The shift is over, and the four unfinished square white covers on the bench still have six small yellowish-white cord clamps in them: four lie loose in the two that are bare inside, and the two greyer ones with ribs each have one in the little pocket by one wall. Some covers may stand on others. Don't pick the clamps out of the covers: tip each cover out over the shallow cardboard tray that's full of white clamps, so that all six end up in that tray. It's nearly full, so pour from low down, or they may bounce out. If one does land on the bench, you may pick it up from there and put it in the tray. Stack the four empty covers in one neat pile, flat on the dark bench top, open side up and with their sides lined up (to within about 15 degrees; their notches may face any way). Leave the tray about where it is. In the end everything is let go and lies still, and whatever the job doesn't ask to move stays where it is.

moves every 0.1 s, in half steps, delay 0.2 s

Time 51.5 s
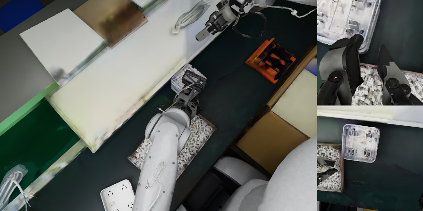C570 R537622353461588526562505578120e639584340 L533672318540562568587499450015e491627198

L472500460500484500500
L474498461500484500500e511504449
L465498450502478500500e512500433
L457506436500474500500
L474502459500486500500
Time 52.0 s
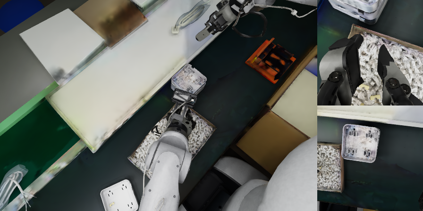C570 R537622353461588526562505578120e639584340 L524672306527562574594499467015e492628182

L472500458500486500500
L461500450502478500500
L457506438500476500500
L474502459500486500500
L472500458500484500500
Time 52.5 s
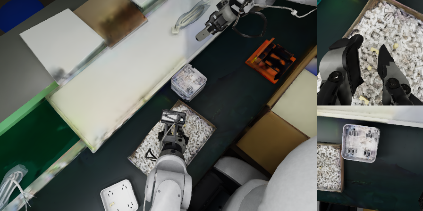C570 R537622353461588526562505578120e639584340 L516674293513562578599499485015e493625166

L463500450502478500500
L457506436500478500500
L472504456500486500500
L472502458500486500500e516484461
L463500450502480500500e517476453
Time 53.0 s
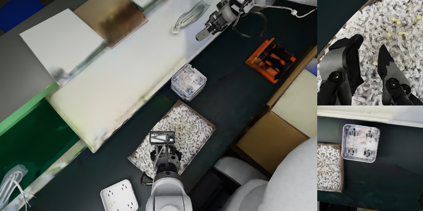C570 R537622353461588526562505578120e639584340 L507675280500562579600498501015e494619153

L455506438500476502500
L474504457498486500500
L474502459500488500500
L461500450502482500500
L457506438500480500500
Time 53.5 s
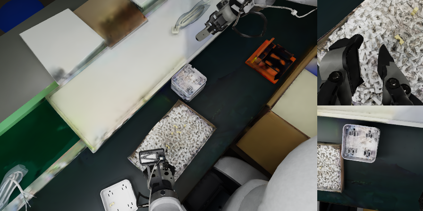C570 R537622353461588526562505578120e639584340 L500677268488562578599498516015e496614144

L474502459500488502500
L472502458500488502500
L463500450500484500500
L459506440498482500500
L472502458500488500500e509474478
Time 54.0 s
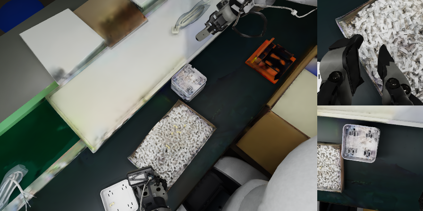C570 R537622353461588526562505578120e639584340 L491678256477561576595498530015e497606136

L478500467500492500500e509478482
L476498469502492502500
L478498471500494502500
L481500475500494500500
L483498481
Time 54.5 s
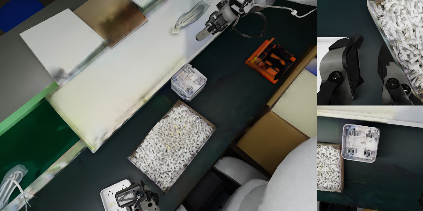C570 R537622353461588526562505578120e639584340 L485679246470562573592498539015e497599131

L487500483500496502500
L487500485
L489500487500496500500
L489498487
L489498487
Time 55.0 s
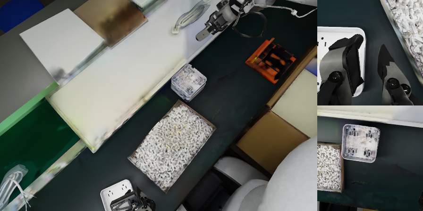C570 R537622353461588526562505578120e639584340 L482679241468562572591498542015e497595130

L490498493500498502500
L494498498
L496498500
hold
L498496502
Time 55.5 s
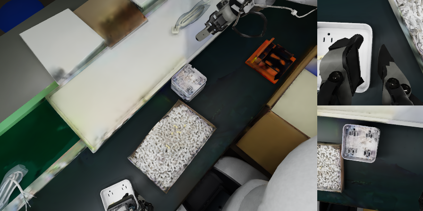C570 R537622353461588526562505578120e639584340 L480680239466562571590498544015e496594129

L498496502
L498498502
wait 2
L498506502500506500500
L496514504500512500500
L490530505500508502500
L491538510
L497538510
L498532508
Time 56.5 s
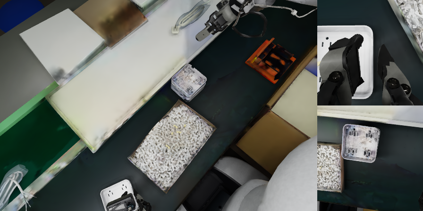C570 R537622353461588526562505578120e639584340 L479682240470561573592499539015e496594130

L498526506
L500522506
L500518504
L500518504
L500518504
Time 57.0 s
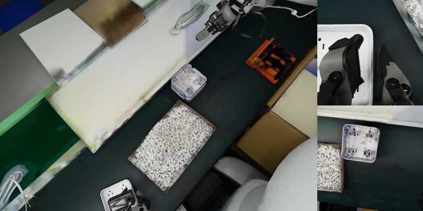C570 R537622353461588526562505578120e639584340 L478689243469561573592499539015e499602132

L502518504
L502514502
L502508500
hold
hold
